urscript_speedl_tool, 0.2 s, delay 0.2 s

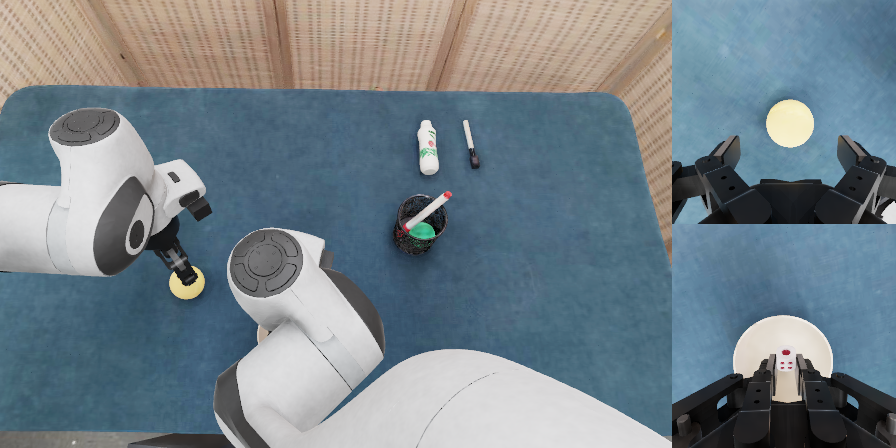R -61 720 116, 0 100 0, 97 0 -26, 16. L -264 724 214, -1 99 -16, 64 -12 -76, 85. Camera 830, 1 93 36, 100 -1 0

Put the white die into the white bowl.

speedl(in_tool([-0.007, -0.008, 0.073, 0.00, 0.00, 0.00]), a=5) # right
rq_move(255) # right
speedl(in_tool([-0.009, 0.004, 0.081, 0.00, 0.00, 0.00]), a=5) # left
rq_move(0) # left
